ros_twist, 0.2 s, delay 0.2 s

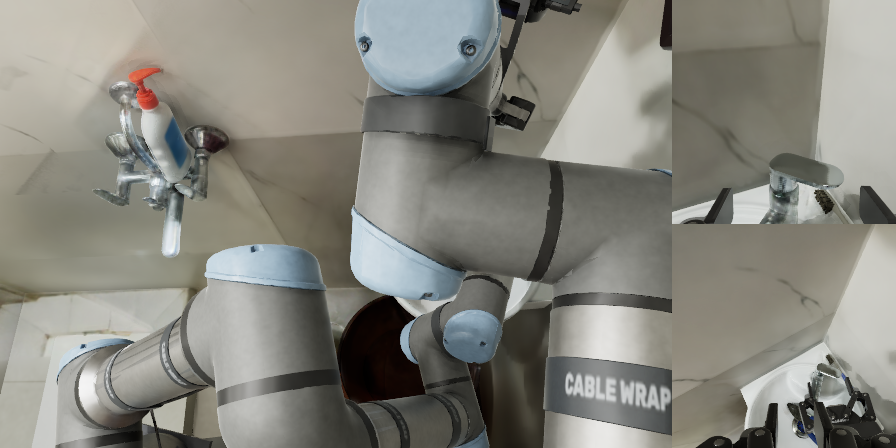R 532 -164 438, 47 -15 -87, -31 -95 0, 28. L 591 -277 91, 92 -18 -35, -19 -98 1, 85. Camera 190 -133 904, 34 18 -92, 20 -97 -12

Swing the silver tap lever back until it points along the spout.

right_twist: {linear: {x: 0.000, y: 0.000, z: 0.000}, angular: {x: 0.00, y: 0.00, z: 0.00}}
right_gripper: {position: 0.028}
left_twist: {linear: {x: 0.027, y: -0.004, z: -0.002}, angular: {x: 0.00, y: 0.00, z: 0.00}}
left_gripper: {position: 0.085}
